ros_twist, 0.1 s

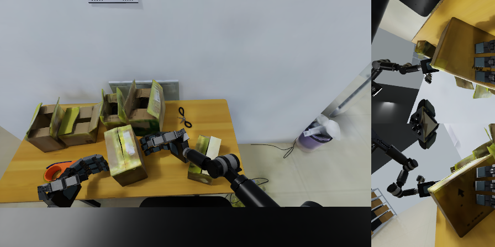R 397 159 199, -51 83 24, -18 -37 91, 114, tips -110 -42 144, -161 -173 126, -135 -194 125, -108 -212 118. L 290 370 179, 9 -97 23, 55 -15 -82, 114, tips -110 43 144, -159 171 126, -133 193 126, -107 212 119. Base. Head 0 54. Camera 42 2 860, 58 0 -81, 0 -100 0

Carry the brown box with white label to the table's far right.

right_twist: {linear: {x: 0.012, y: 0.003, z: 0.007}, angular: {x: -0.01, y: -0.04, z: 0.01}}
right_gripper: {position: 0.114}
right_thumb: {thumb_x: 0.000, thumb_y: 0.000, thumb_z: 0.000}
right_index: {index_x: 0.000, index_y: 0.000, index_z: 0.000}
right_middle: {middle_x: 0.000, middle_y: 0.000, middle_z: 0.000}
right_ring: {ring_x: 0.000, ring_y: 0.000, ring_z: 0.000}
left_twist: {linear: {x: 0.006, y: 0.005, z: 0.000}, angular: {x: 0.00, y: 0.00, z: 0.00}}
left_gripper: {position: 0.114}
left_thumb: {thumb_x: 0.000, thumb_y: 0.000, thumb_z: 0.000}
left_index: {index_x: 0.000, index_y: 0.000, index_z: 0.000}
left_middle: {middle_x: 0.000, middle_y: 0.000, middle_z: 0.000}
left_ring: {ring_x: 0.000, ring_y: 0.000, ring_z: 0.000}
cmd_vel: {linear: {x: 0.000, y: 0.000}, angular: {z: 0.00}}
head: {pan: 0.00, tilt: 0.00}
